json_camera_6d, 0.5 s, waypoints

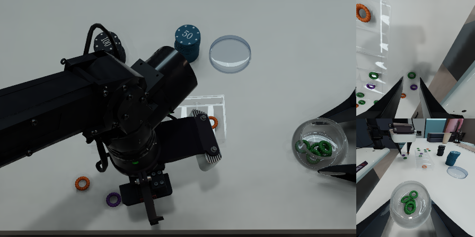R 205 37 706, -91 18 38, 1 -89 45, 74. L -44 83 690, 9 46 89, 25 85 -46, 34. Camera 685, -7 -45 -89
{"right": {"position": [0.205, 0.037, 0.706], "rotation": [-0.418, -0.411, -0.810, 0.005, -0.893, 0.450], "gripper": 0.074}, "left": {"position": [-0.044, 0.083, 0.690], "rotation": [0.964, -0.262, 0.038, 0.250, 0.851, -0.462], "gripper": 0.034}}

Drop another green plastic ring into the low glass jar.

{"right": {"position": [0.205, 0.037, 0.706], "rotation": [-0.418, -0.411, -0.810, 0.005, -0.893, 0.450], "gripper": 0.033}, "left": {"position": [-0.054, 0.087, 0.697], "rotation": [0.967, -0.249, 0.055, 0.246, 0.855, -0.458], "gripper": 0.034}}
